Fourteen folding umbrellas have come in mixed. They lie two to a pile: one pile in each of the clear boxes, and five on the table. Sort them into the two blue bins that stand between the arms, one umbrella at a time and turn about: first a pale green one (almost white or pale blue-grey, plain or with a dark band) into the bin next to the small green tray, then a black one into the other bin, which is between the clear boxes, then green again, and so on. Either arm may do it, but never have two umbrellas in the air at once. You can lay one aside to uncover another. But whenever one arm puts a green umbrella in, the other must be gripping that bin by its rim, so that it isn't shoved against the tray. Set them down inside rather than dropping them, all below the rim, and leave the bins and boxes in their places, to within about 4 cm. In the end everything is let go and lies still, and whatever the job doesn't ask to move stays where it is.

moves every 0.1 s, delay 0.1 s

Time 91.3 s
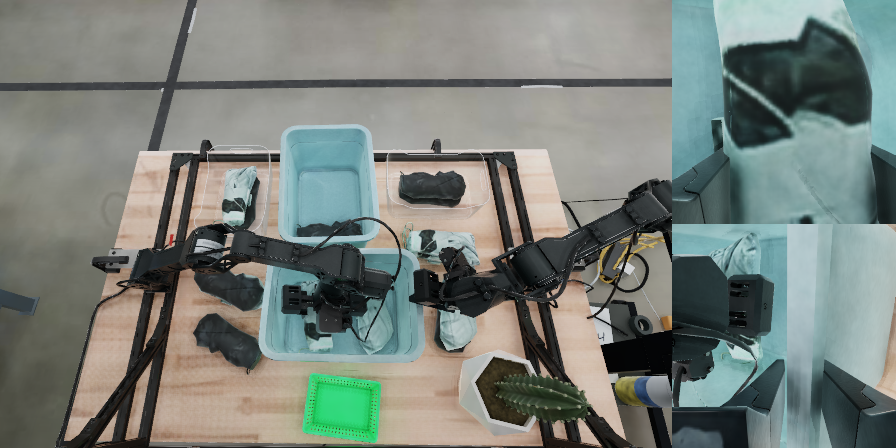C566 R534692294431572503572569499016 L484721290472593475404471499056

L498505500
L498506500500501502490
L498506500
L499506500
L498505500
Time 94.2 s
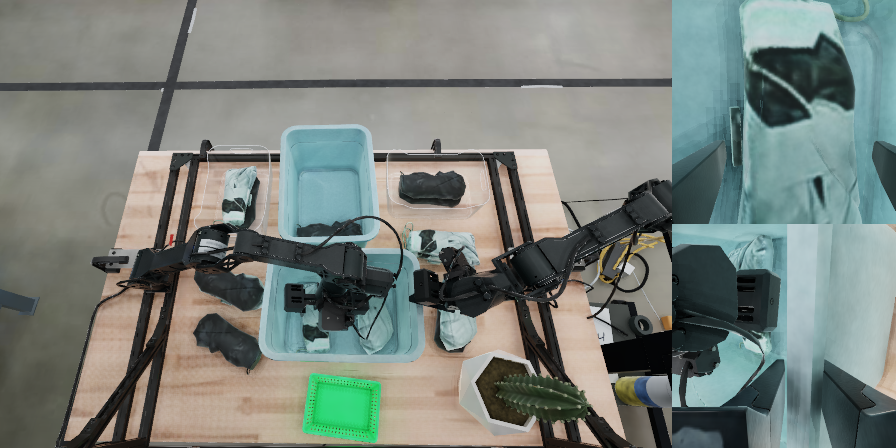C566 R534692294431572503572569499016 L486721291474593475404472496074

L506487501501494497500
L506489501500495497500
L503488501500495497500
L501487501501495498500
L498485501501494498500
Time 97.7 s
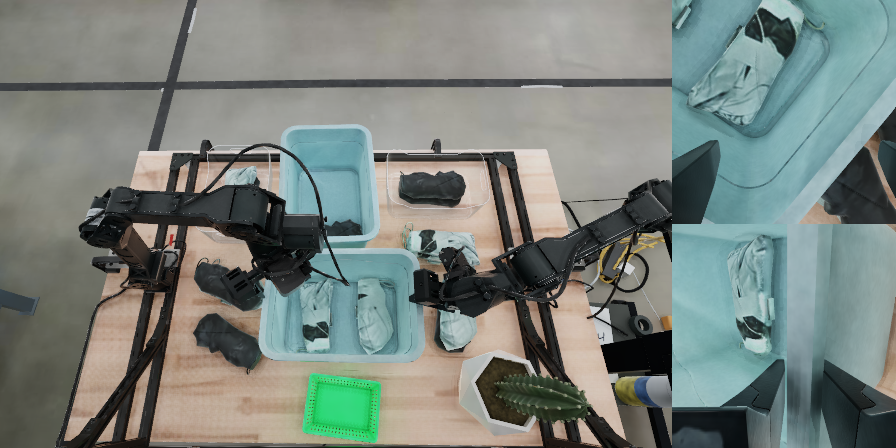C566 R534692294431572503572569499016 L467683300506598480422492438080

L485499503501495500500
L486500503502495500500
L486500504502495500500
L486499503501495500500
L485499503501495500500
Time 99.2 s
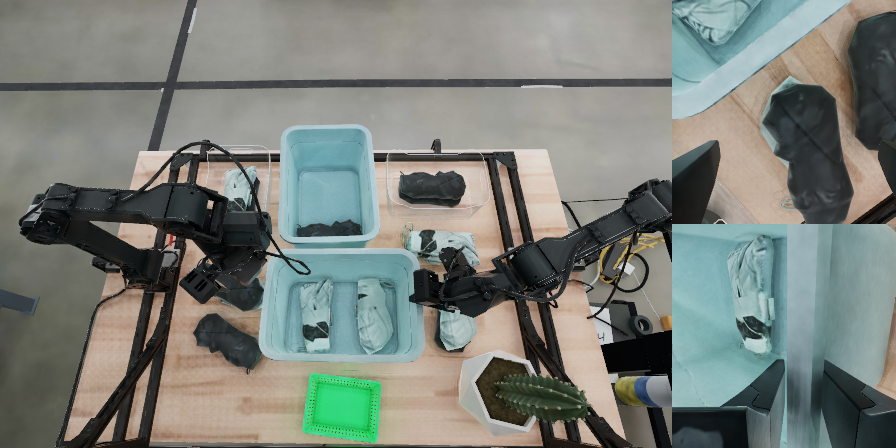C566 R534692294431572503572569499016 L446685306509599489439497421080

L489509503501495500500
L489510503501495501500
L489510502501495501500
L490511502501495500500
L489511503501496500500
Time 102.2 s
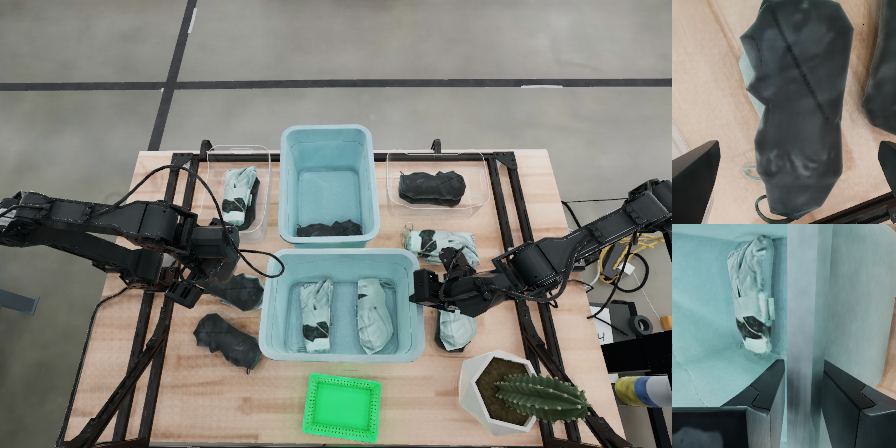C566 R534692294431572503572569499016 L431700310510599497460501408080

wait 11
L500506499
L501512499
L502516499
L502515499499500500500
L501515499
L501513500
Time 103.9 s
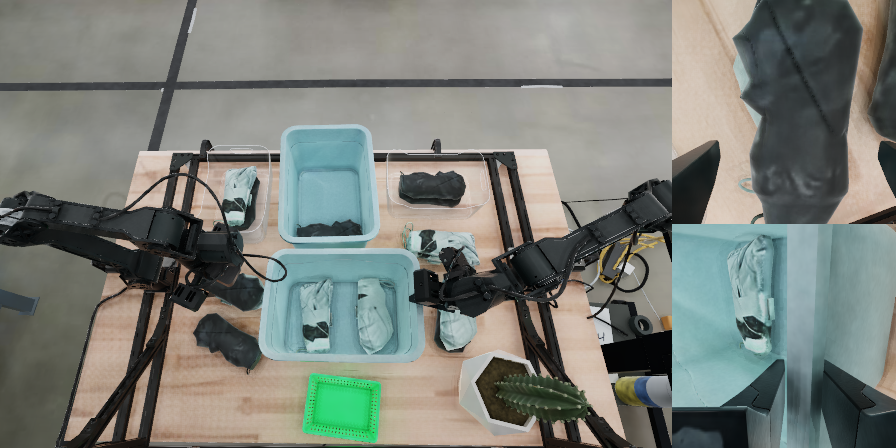C566 R534692294431572503572569499016 L431707309510599496460500408080

L502513500
L501514500
L500516499
L501515500
L501515500
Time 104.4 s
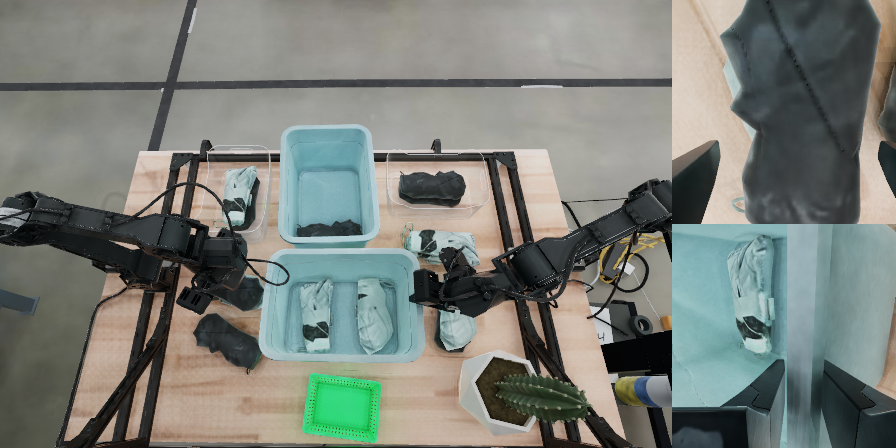C566 R534692294431572503572569499016 L432714309510599496460500408080

L501509500
L500510500
L501512500
L500510500
L499504500500500500460
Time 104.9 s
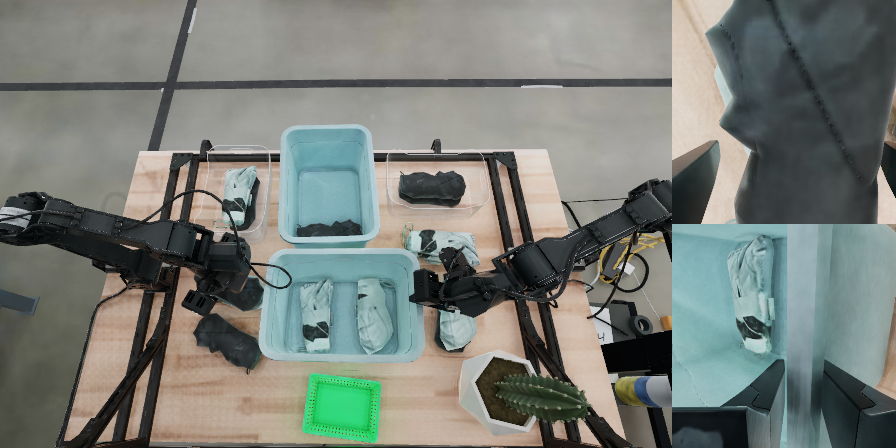C566 R534692294431572503572569499016 L432719309510599496460500408080

L499501500500500500460
L500500499500501501460
L500500500500500500460
L500495500500500500460
L499490501500500500460
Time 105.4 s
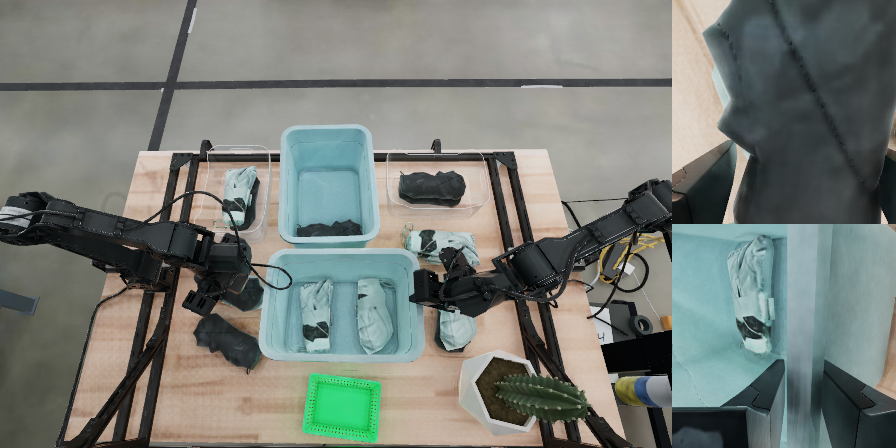C566 R534692294431572503572569499016 L432719309509599496460500408063

L500485501500500500460
L500484501
L500485501
L500485501
L499485501
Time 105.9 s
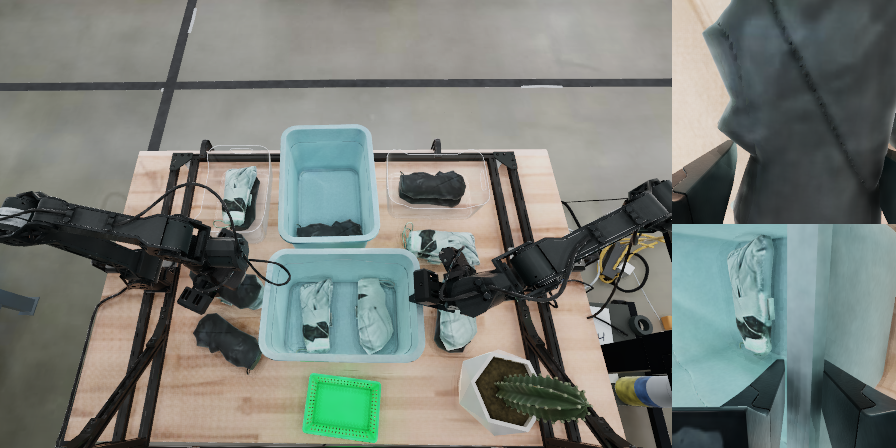C566 R534692294431572503572569499016 L432712309508600496460500408063

L500489501
L500490504501500499490
L501489506501499499490
L501487508
L501487508502499499490
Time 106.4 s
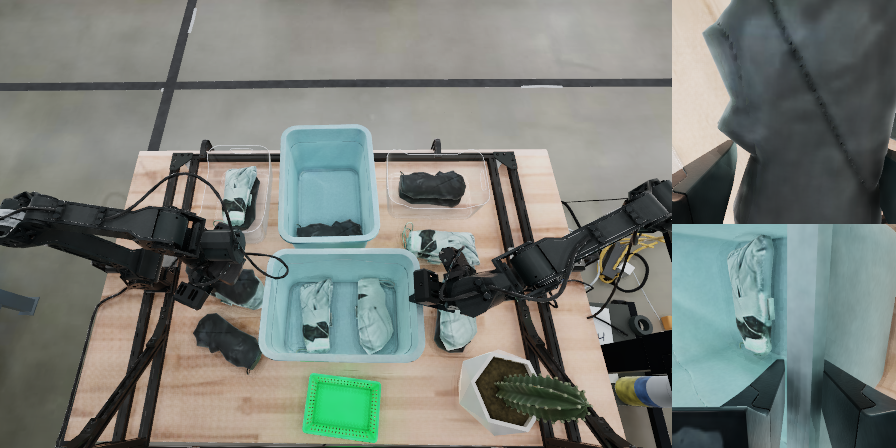C566 R534692294431572503572569499016 L432706311509600496461500408063

L501487508
L501487508502499499490
L501486508
L501489506501499499490
L502491507501499499490
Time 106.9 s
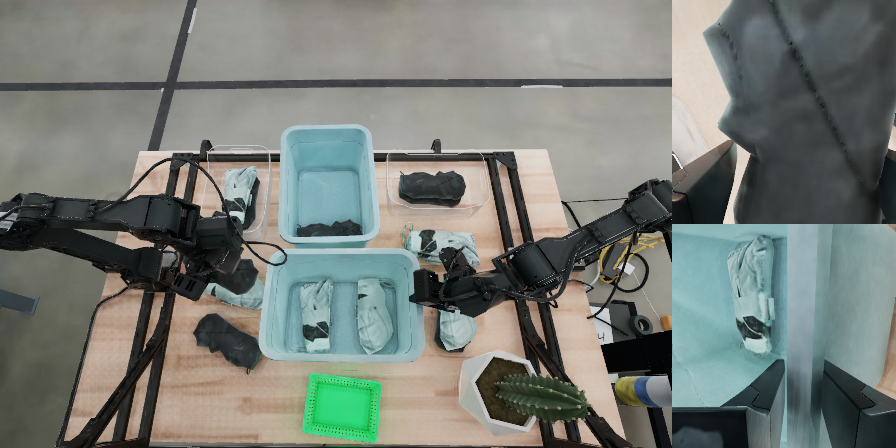C566 R534692294431572503572569499016 L432700315510599499463503407063

L502490509502499499490
L503489510502498499490
L503488510502498499490
L503489510502499499490
L503488510502499499490
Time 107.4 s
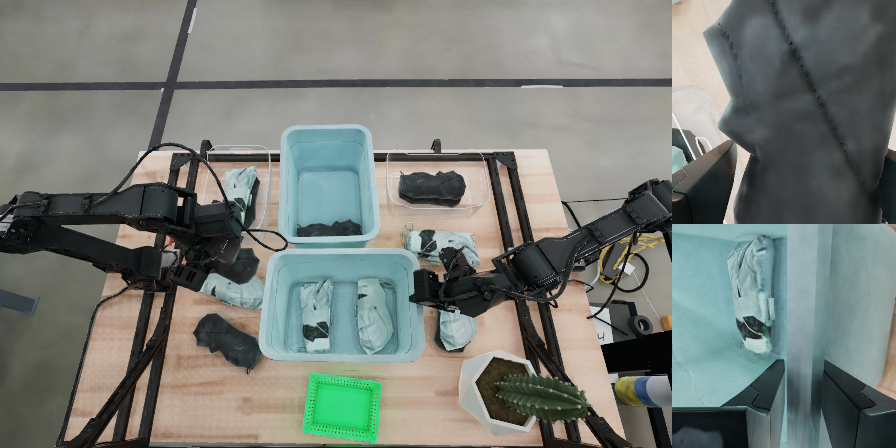C566 R534692294431572503572569499016 L433694319512599502465506407063

L503491509502499499490
L504491508502499499490
L505491509502499499490
L506489510502498499490
L506490510502498499490
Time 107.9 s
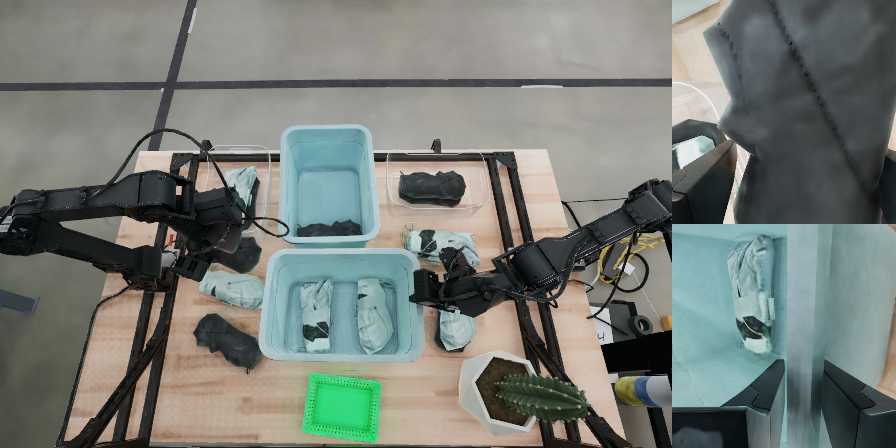C566 R534692294431572503572569499016 L435690324513599506467510406063

L504493507
L501497504
hold
hold
hold
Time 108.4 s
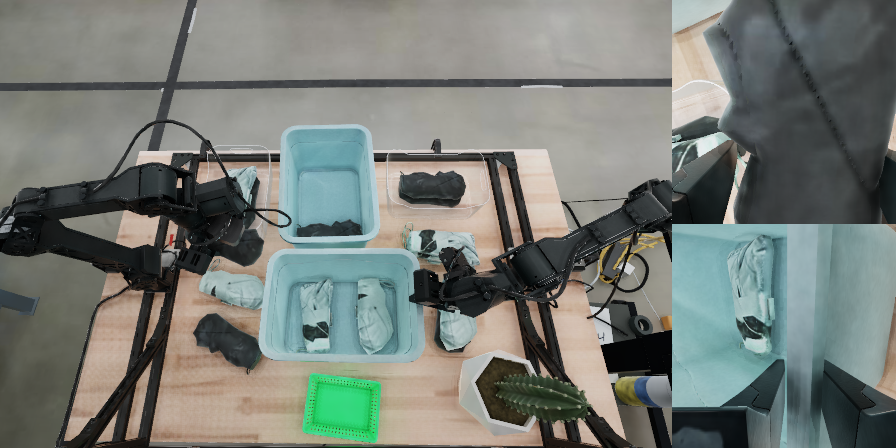C566 R534692294431572503572569499016 L436688326513599507469511406063

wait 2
L503496503501500499490
L506493507503499499490
L509490509503499499490
L509490509503498498490
L509492509502498499490
L510494509502499499490
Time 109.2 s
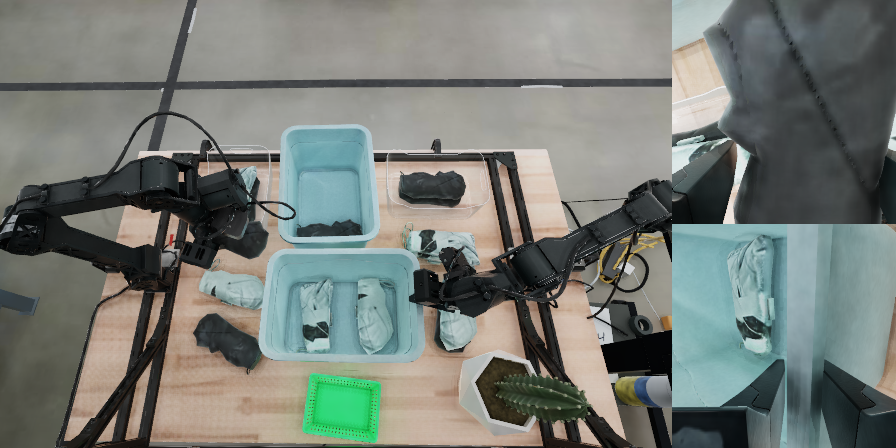C566 R534692294431572503572569499016 L440684329515598512470516406063

L511493509
L510493509502499499490
L511493509502499499490
L510493510502498499490
L507494506
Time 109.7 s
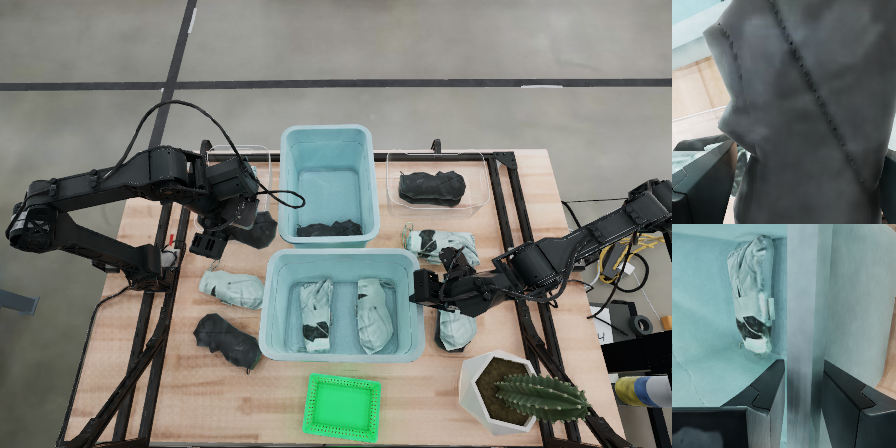C566 R534692294431572503572569499016 L445681334516598514473518406063

L507496507502499499490
L510497507
L512496509502499499490
L513495509502498499490
L512495509502498499490
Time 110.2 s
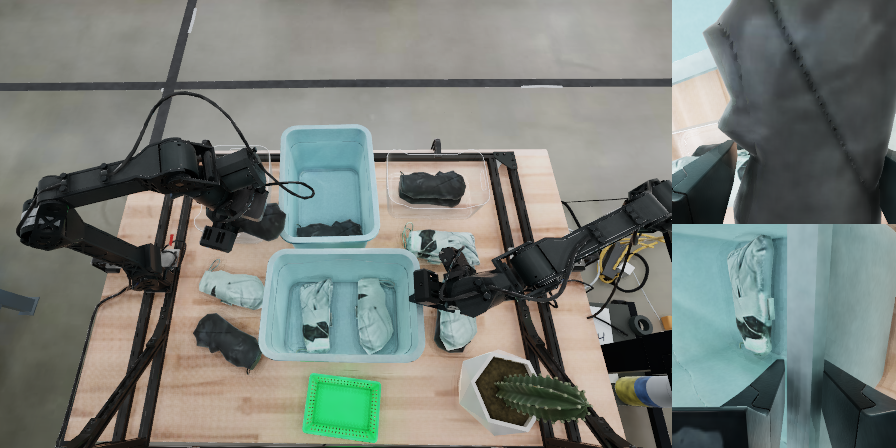C566 R534692294431572503572569499016 L450679337517597517474521406063

L512496509502499499490
L512496509502499499490
L510496507
L511497507502499499490
L511497508
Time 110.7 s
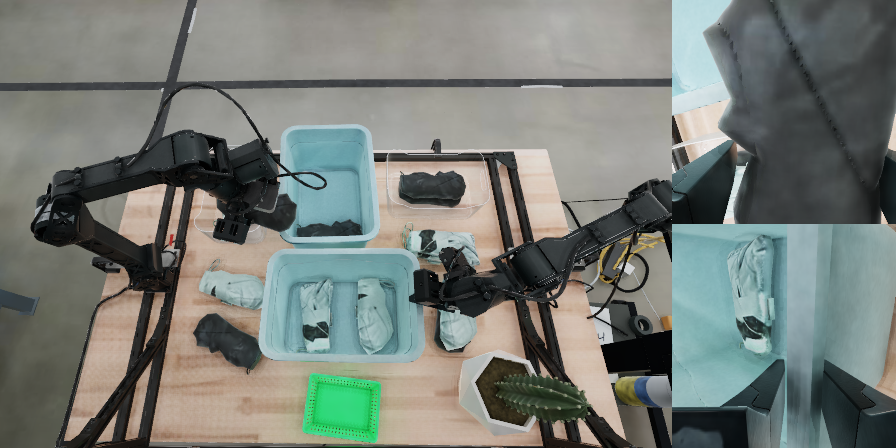C566 R534692294431572503572569499016 L456678341518596520476524406063

L512498509502498499490
L512498509
L513498509502499499490
L513498509502498499490
L513497508
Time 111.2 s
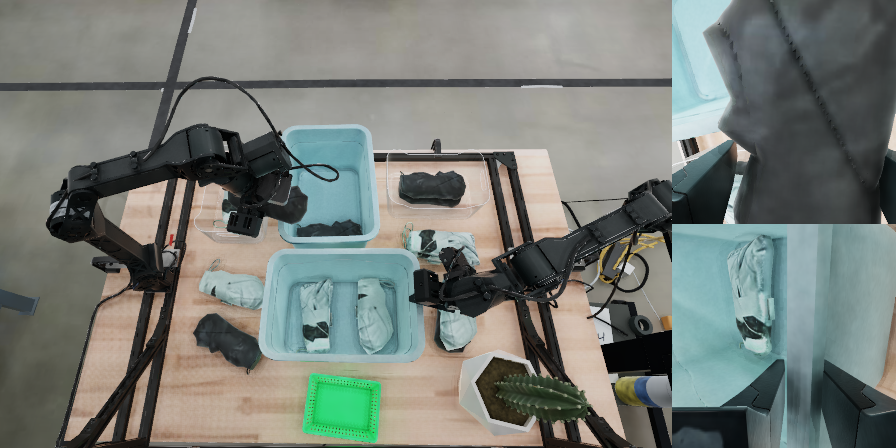C566 R534692294431572503572569499016 L462677346518595524478527406063

L511498507502499499490
L510500508
L511499509502499499490
L513499509
L513500508502499499490
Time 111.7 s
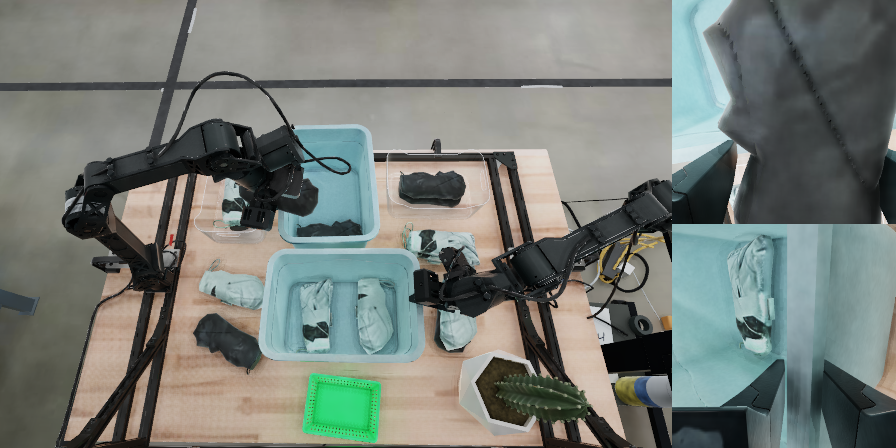C566 R534692294431572503572569499016 L468677349519595526480530407063

L513499508502498499490
L513500509
L513499509502498499490
L510500508
L510500508502499499490
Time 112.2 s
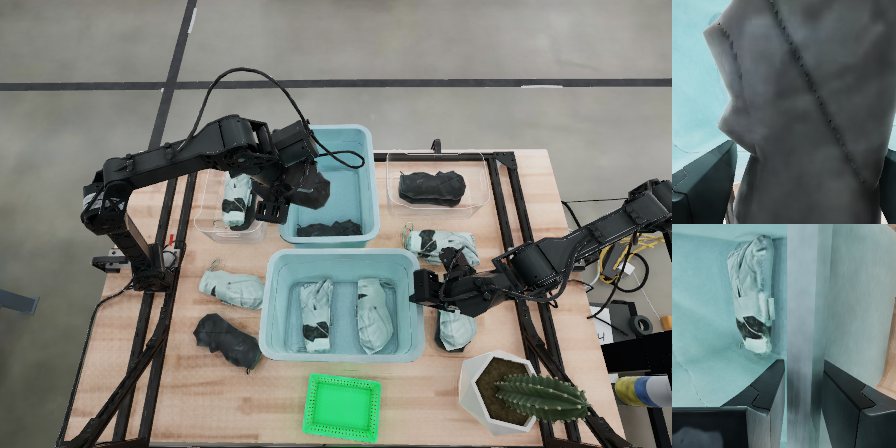C566 R534692294431572503572569499016 L474677353519594530483533407063

L512501508
L512503510502498499490
L512503510
L512502509502498499490
L512503508
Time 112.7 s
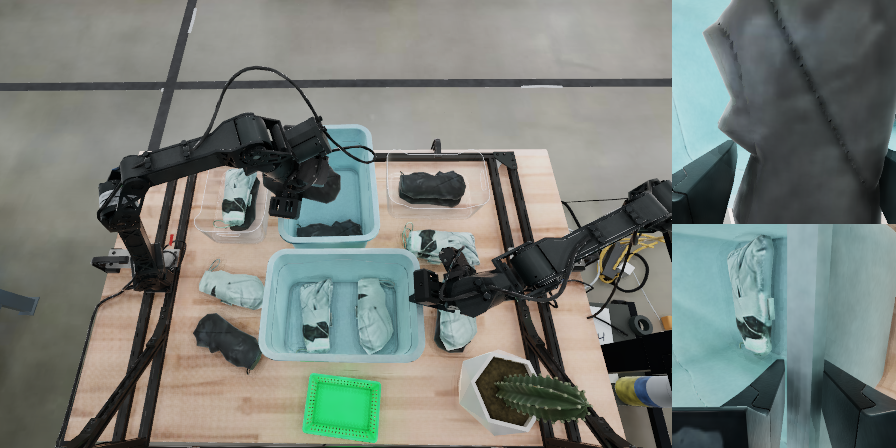C566 R534692294431572503572569499016 L479679358519593532485535408063

L512502509502499499490
L510501508
L509504508502499500490
L509506509502498500490
L509507510
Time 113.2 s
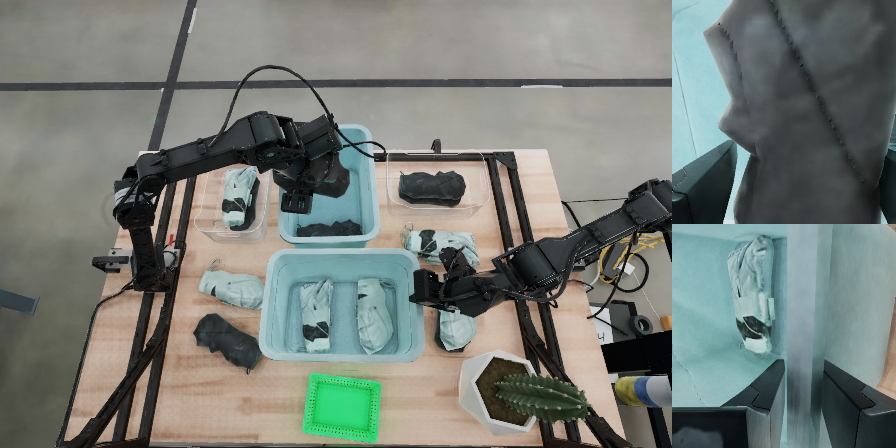C566 R534692294431572503572569499016 L484681362519592535487538408063

L509507510501498499490
L509507510
L509509510501498500490
L509507509502498500490
L506508509
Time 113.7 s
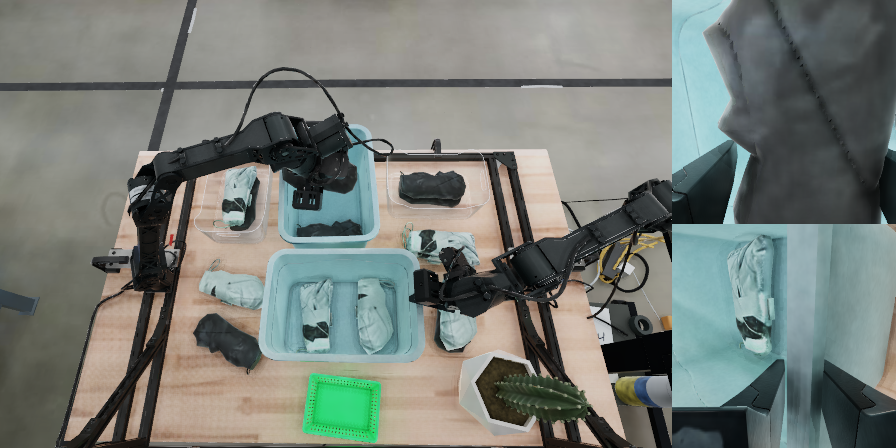C566 R534692294431572503572569499016 L489685366518591538490540409063

L505509509501498500490
L504510510501498499490
L503512510501498500490
L503511509501498500490
L504510509501498500490
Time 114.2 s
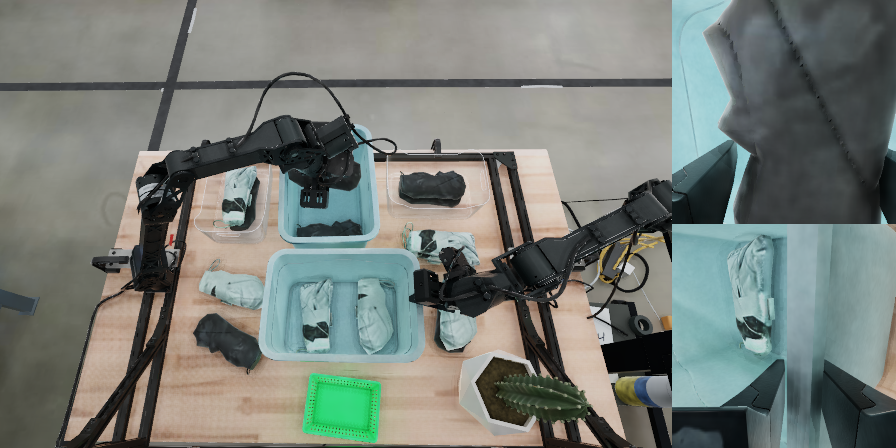C566 R534692294431572503572569499016 L490691371517590539493541409063

L504510508501498500490
L502512508501498501490
L501511508
L501512507500498500490
L500513507500498501490
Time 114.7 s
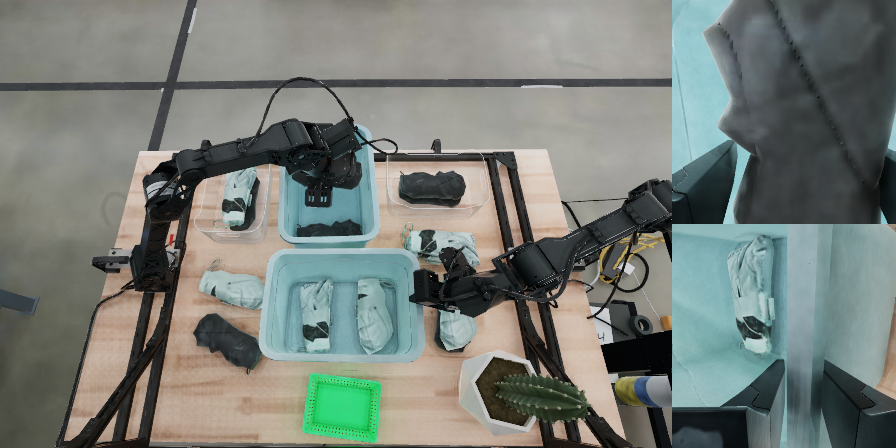C566 R534692294431572503572569499016 L491697375515590541495542409063

L500513507501498501490
L500513508
L501514507500498500490
L500509506
L500507504500498500490
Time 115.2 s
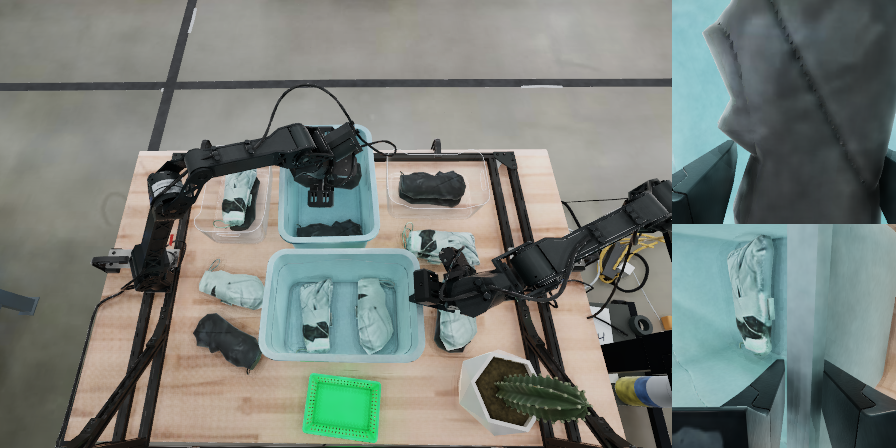C566 R534692294431572503572569499016 L491703378513590542498542409063

L499510505
L500515506500499501490
L499514506501499501490
L500513506501498501490
L499514507
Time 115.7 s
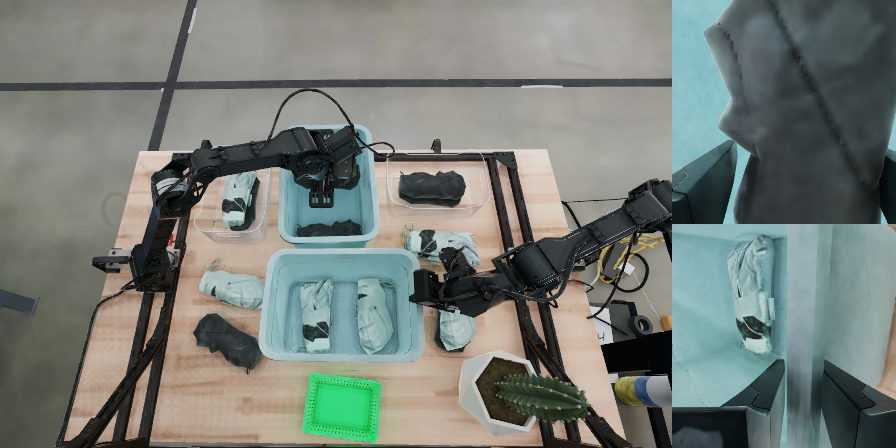C566 R534692294431572503572569499016 L491709380511590543499543410063

L500510505
L500510505500499500490
L500511504
L500511504500498500490
L500511504
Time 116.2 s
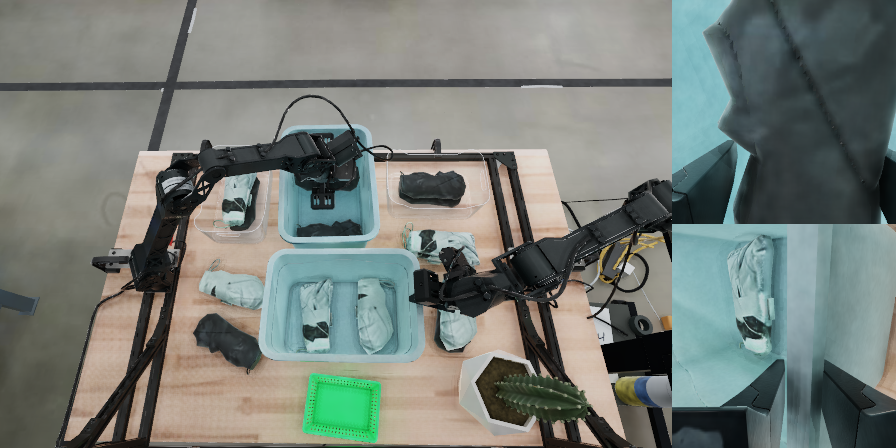C566 R534692294431572503572569499016 L490715383510590543501543410063

L500510503
L500508503501499500490
L499507503
L500505502
L500505502
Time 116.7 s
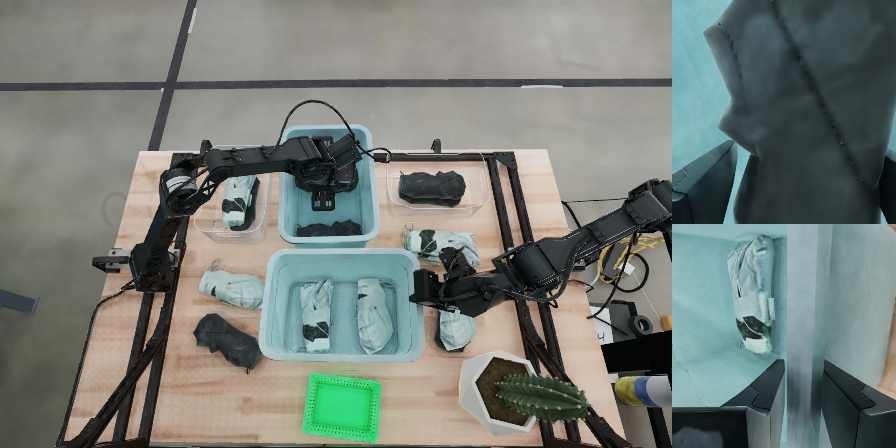C566 R534692294431572503572569499016 L490719384509590543502543410063

L500505502
L500506501
L500506500
L500505501
L501504501
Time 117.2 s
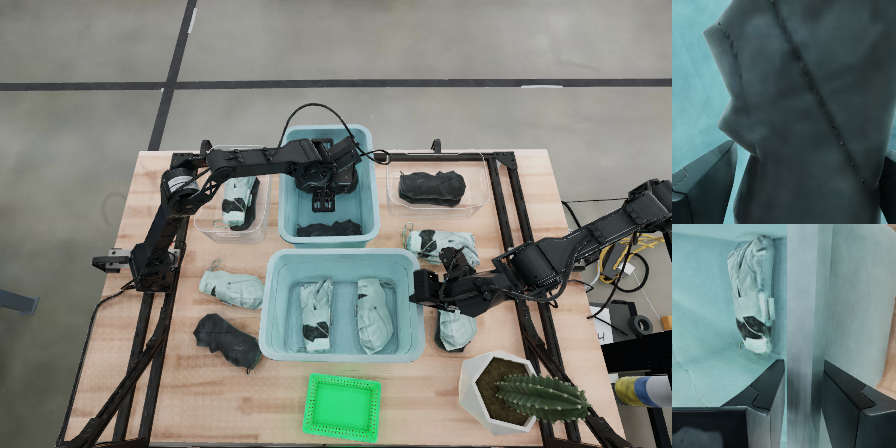C566 R534692294431572503572569499016 L490722384509590543502543410063

L501504502
L500505501
L500504501
L499504501
L500504500
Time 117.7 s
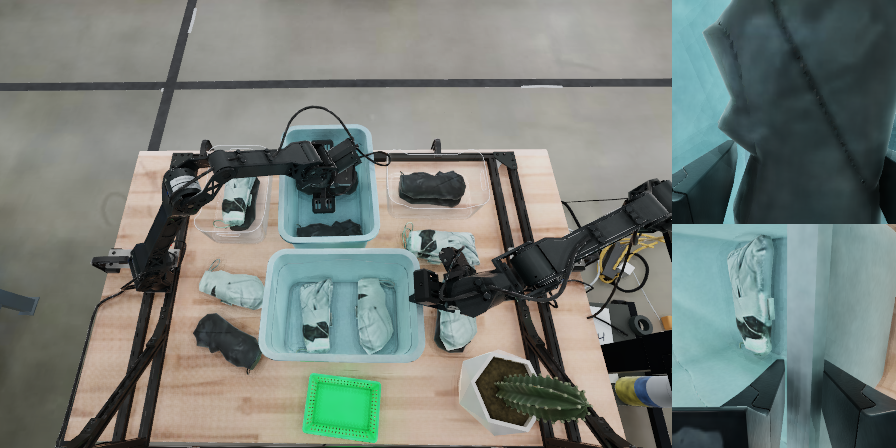C566 R534692294431572503572569499016 L490724385509590544502544410063

L500505500
L500505500
L500504500
L500502500
hold
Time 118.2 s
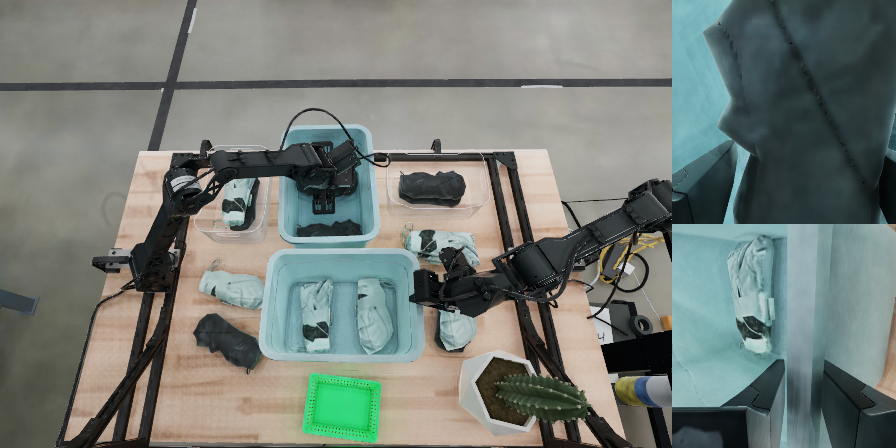C566 R534692294431572503572569499016 L490725385509589544503544410063

hold
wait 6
L500500499500499501519
L498501500500499501519
L499496496500500501517
L498489494499499500500
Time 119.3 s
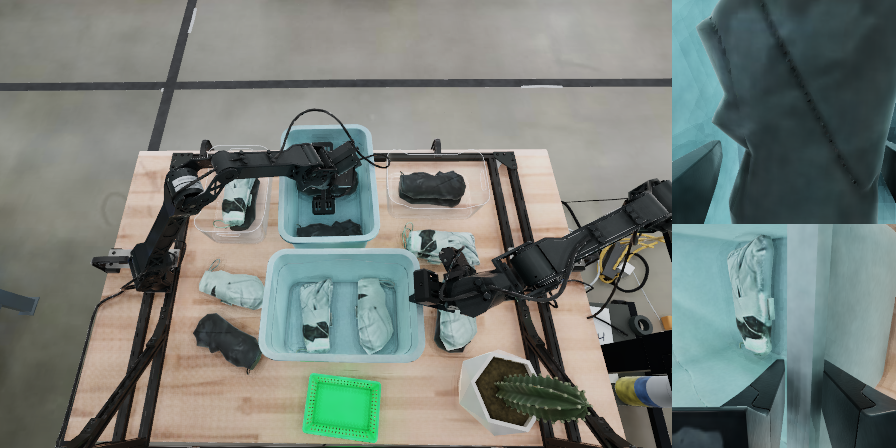C566 R534692294431572503572569499016 L490726385507590544502544410080

L501490495
L500489496
L500488494
L499484493
L499483493
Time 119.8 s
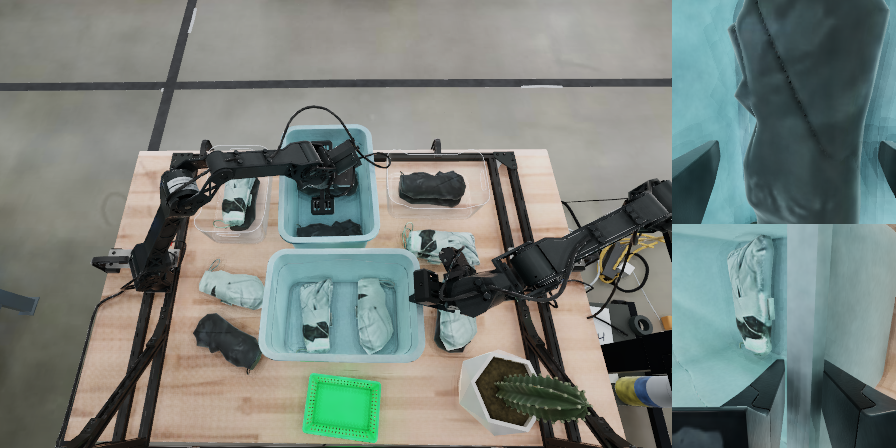C566 R534692294431572503572569499016 L489721382507590543503543410080

L499485493
L499487494
L499487494
L498487492
L498486492499501499500
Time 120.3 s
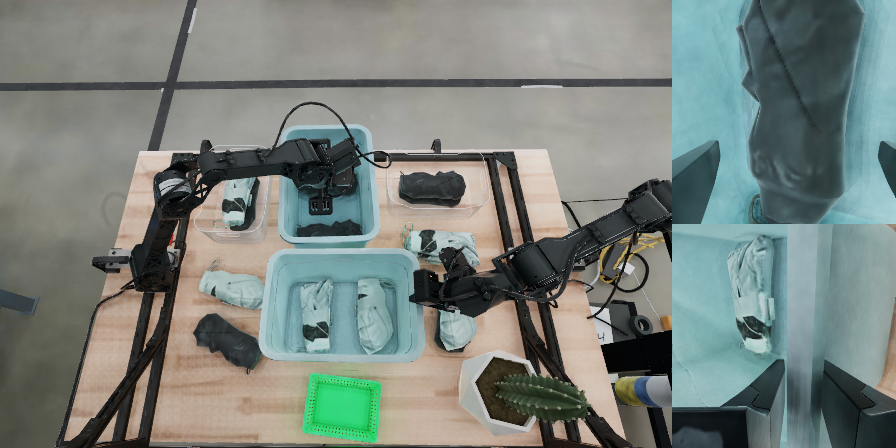C566 R534692294431572503572569499016 L488714378507590543503543410080

L497486492
L497486491
L497486491499500499500
L497486491
L498486493499501499500
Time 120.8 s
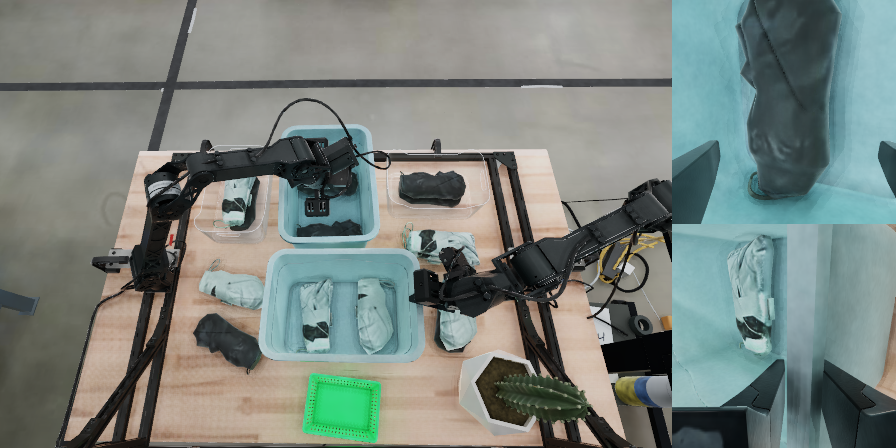C566 R534692294431572503572569499016 L487708374508591542502542409080

L497488492
L496487491499501499500
L496487490499501499500
L497487490499501498500
L497487490499501498500
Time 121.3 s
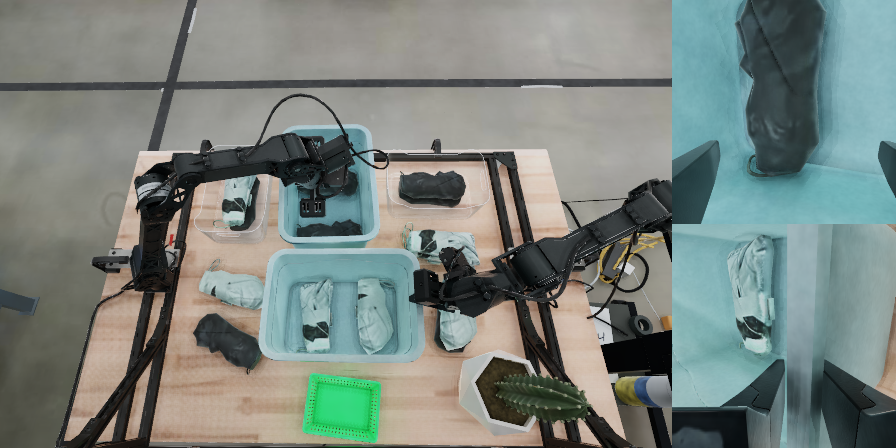C566 R534692294431572503572569499016 L485703370509591540501540408080

L496488490498501499500
L496487489
L496487491499501499500
L496488491499502499500
L494489491
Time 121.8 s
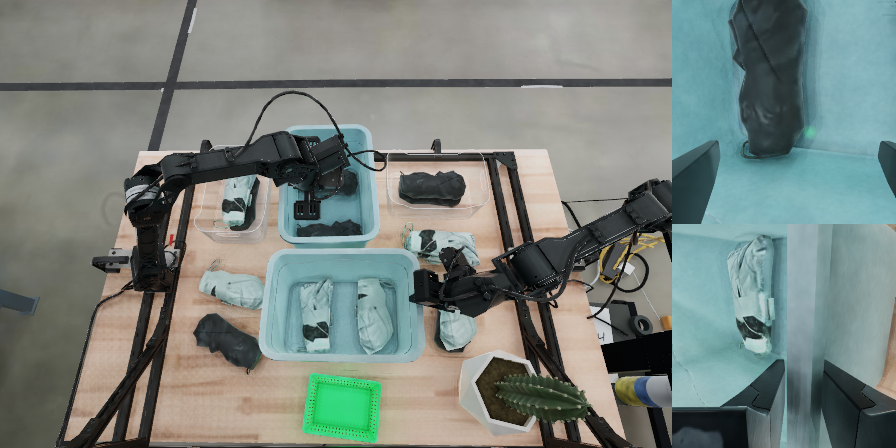C566 R534692294431572503572569499016 L483697366511592538500538408080

L494488490499501499500
L495488490498501498500
L495488490
L494489489499501499500
L494489489499502499500
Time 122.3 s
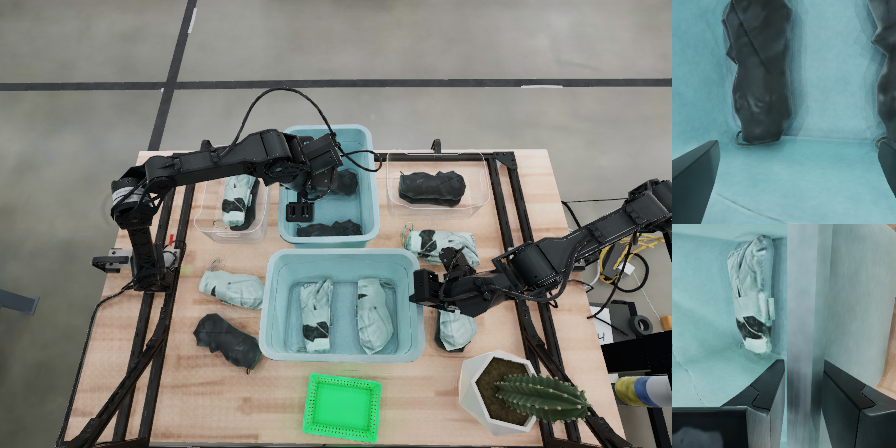C566 R534692294431572503572569499016 L480692361513593536498536407080

L495489491
L494489491498501499500
L494490489
L493491489498502499500
L493491489
